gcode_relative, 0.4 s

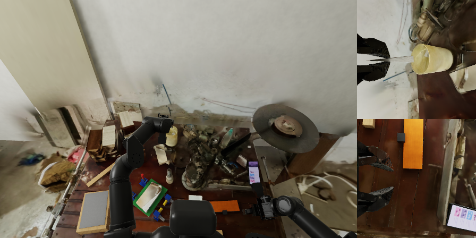R 261 -366 74, 20 3 -98, 14 -99 -1, 39. L 768 149 259, 71 -8 -70, 11 99 0, 8. Camera -92 34 1226, 68 4 -74, 7 -100 1

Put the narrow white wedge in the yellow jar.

T1 G91 G1 X0.0 Y0.0 Z0.0 A0.0 B0.0 C0.0 S40.0
T2 G91 G1 X0.4 Y1.9 Z-34.2 A0.0 B0.0 C0.0 S0.0
